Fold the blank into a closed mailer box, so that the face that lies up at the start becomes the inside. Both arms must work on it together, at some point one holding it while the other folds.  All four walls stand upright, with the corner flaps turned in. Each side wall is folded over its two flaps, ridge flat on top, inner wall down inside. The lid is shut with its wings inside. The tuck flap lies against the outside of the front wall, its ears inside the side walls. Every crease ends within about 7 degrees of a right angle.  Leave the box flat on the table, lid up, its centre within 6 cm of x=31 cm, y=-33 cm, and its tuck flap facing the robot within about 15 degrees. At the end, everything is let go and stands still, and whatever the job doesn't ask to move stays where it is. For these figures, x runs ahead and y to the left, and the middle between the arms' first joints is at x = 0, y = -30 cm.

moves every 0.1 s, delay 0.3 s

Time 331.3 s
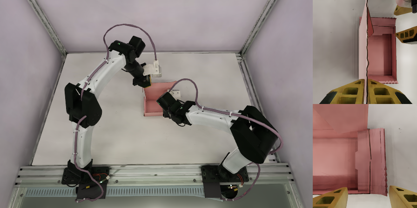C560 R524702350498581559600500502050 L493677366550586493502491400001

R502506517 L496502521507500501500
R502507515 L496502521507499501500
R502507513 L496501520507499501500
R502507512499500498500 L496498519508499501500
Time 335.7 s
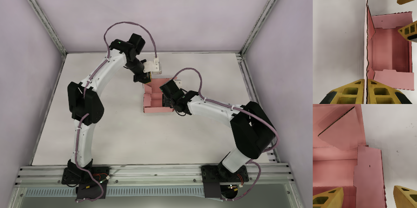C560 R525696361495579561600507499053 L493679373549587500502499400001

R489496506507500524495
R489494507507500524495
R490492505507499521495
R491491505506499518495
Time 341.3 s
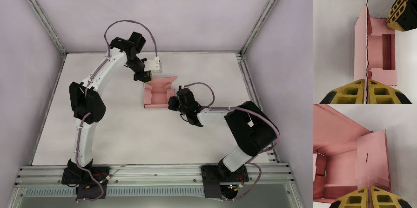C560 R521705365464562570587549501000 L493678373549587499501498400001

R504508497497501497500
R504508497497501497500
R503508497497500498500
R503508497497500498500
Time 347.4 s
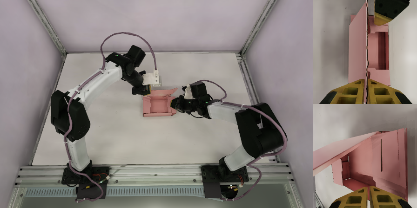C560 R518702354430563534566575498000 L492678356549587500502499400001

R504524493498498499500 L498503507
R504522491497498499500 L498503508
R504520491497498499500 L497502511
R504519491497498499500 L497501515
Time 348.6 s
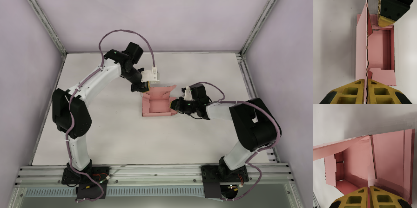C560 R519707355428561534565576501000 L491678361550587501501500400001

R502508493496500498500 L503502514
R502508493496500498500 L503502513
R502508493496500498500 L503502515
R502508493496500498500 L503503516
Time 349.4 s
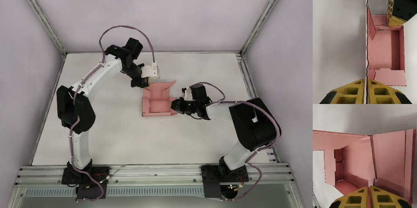C560 R519707355428561534565576502000 L491677366550587502501502400001

R502507493496500498500 L503504509
R502507493496500498500 L503503508
R502507494496500498500 L503503508
R501507494496500498500 L503503508
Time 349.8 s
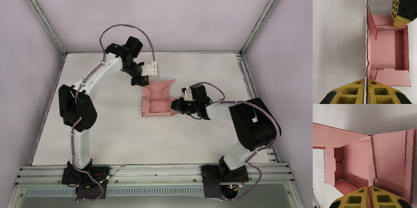C560 R519707355428561534565576502000 L491677368550587503501502400001

R501507494496500498500 L502503507
R501506495497500499500 L502502504
R501506495497500499500 L503502501
R501506495497500499500 L503502499
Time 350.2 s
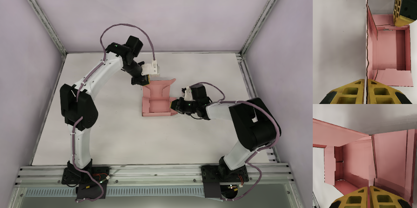C560 R519707355428561534565576502000 L491678369550587503501502400001

R501506495497500499500 L503501499
R501506495497500499500 L503501499
R501506495497500499500 L503501499
R501506495497500499500 L502501499
R501506495497500499500 L502501499
R501505495497500499500
R501506495497500499500
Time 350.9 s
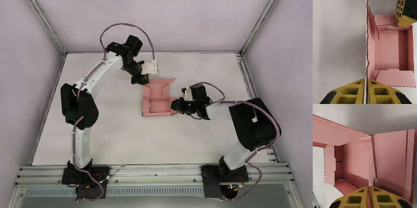C560 R519707355428561534565576502000 L491678370550587503501502400001

R501506495497500499500 L501502503
R501506495497500499500 L500502506
R501506495497501499500 L500502508
R501505495497500499500 L500502507
R501500496497500499500 L501501503
R500494496497500499500
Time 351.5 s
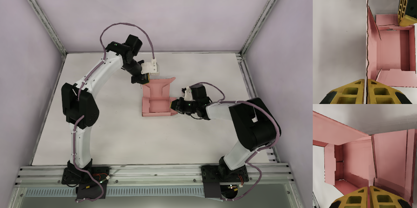C560 R519707355428561534565576502000 L491678372550586503502503400001

R500487497497500499500 L500500497
R500480497497500499500 L500500496
R500478498 L500500496
R498474503 L499499498
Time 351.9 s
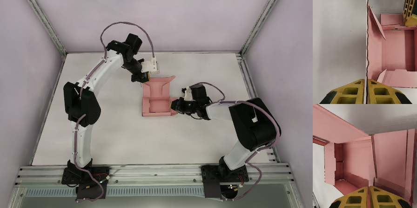C560 R519707355428561534565576502000 L491679374550586504502503400001

R502472510506503498540 L498500499
R506471515511506495540 L498500499
R511472518514509492540 L498500499
R518478520514512488540 L497500500
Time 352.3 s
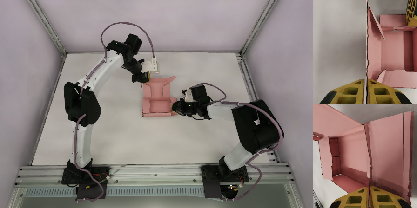C560 R520706351429564529567575497018 L491679373552586502502501400001

R516480521515510492532 L497500500
R513482521515507496513 L497500500
R509486520513505499500 L497500500
R505481522514504500500 L497500500
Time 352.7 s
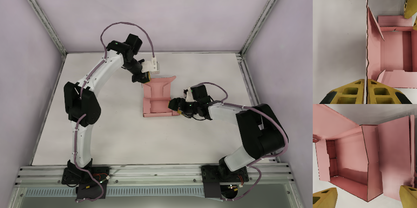C560 R524706351438571534574567494079 L492679373552585501502501400001

R501480524514503501500 L497500500
R500481526515503502500 L497500501
R499481527515503503500 L497500501
R498484527514504503500 L498500501
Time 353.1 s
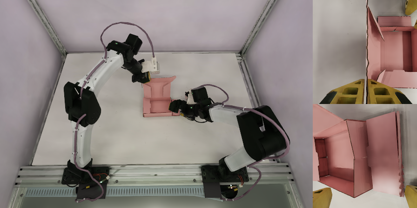C560 R526709349440573533576565493080 L492679373552585502502501400001

R498487525513504502500
R499489524512504502500
R500490521511504501500
R501490520509504501500
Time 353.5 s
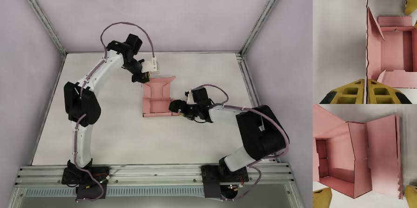C560 R525709350439571536575566496080 L491679373552586502502501400001

R502491518509504500500
R502491518508504500500
R502491517508504500500
R502491517508504500500
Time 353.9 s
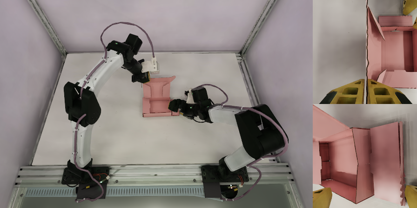C560 R525709352439569538574567497080 L491679374552586502502501400001

R503491517508504500500
R503491517507504500500
R503491517507504500500
R502491515507503500500
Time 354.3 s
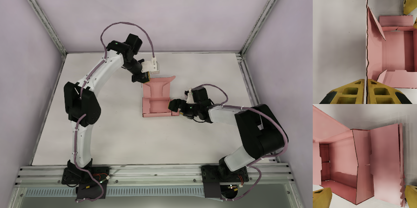C560 R525709352439569538574567498080 L491679374551586503502502400001

R501491514507503500500
R501492513506503500500
R501491512505503500500
R501492511505503500500
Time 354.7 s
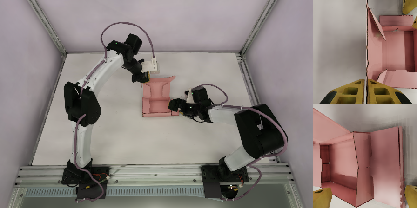C560 R525708353439569539574567498080 L491679374551586503502502400001

R501492511505503500500
R500492510505502501500
R500492509504502501500
R499492507504501501500
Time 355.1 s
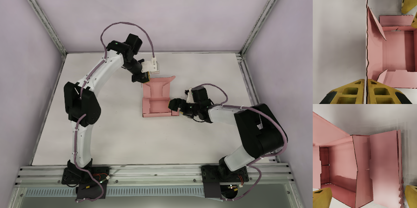C560 R525709353440569541575567498080 L491679374551586503502502400001

R499492506503501502500
R498492505503500502500
R498492504
R498494503
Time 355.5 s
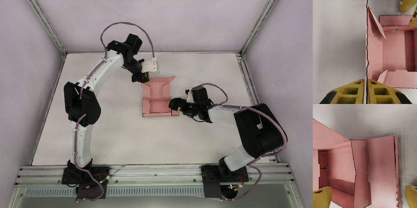C560 R526708355441569543575566498080 L491679374551586503502502400001

R498494502
R499495502
R499495502
R499496502
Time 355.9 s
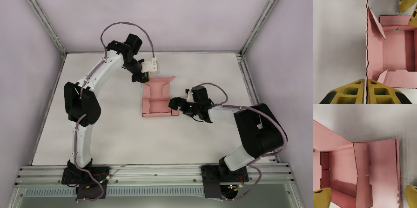C560 R525708355441568544575566499080 L491679374551586503502502400001

R499496502
R499492500500503502495
R499489499500506503495
R500486497499512505495
R500487494498516506495
R500493489496519507495
R500497488495520508495
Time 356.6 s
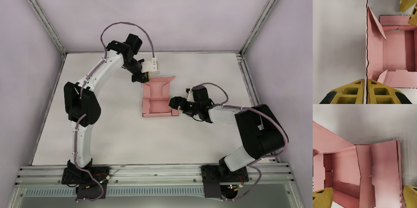C560 R525706356441566546573568496075 L491679374551586503502502400001

R501499489495522508495
R502498490496523508495
R502498491496524508495
R503498491497524508495
